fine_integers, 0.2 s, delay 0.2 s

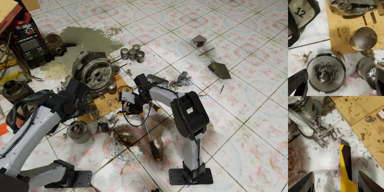R 330 18 75, -3 62 -78, 100 1 -3, 50. L 252 245 201, 43 22 -87, 42 -91 -3, 78. Camera -132 -38 875, 57 -3 -82, -2 -100 2
33017,1837,7497,-18271,-18174,-6095,4966,25226,24463,20065,-28540,-6140,-7329,7801

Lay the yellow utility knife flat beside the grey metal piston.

29263,-1916,12928,-18263,-18285,-6325,4990,25243,24458,20077,-28562,-6140,-7317,7774
